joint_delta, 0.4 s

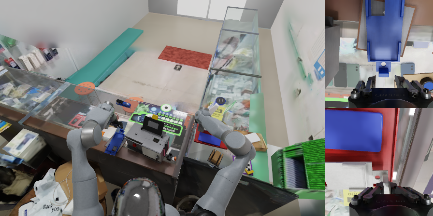R joints -135 -54 69 68 -26 26 -34, 706 -410 54, 47 -17 -87, 33 94 -1, 12. L joints 126 83 -31 -63 30 -40 -21, 685 224 73, 25 -9 -96, 33 94 0, 41. Camera -105 -49 1154, 67 -5 -74, -6 -100 1

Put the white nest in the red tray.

R486498499496496490508488 L500500500500500500500501
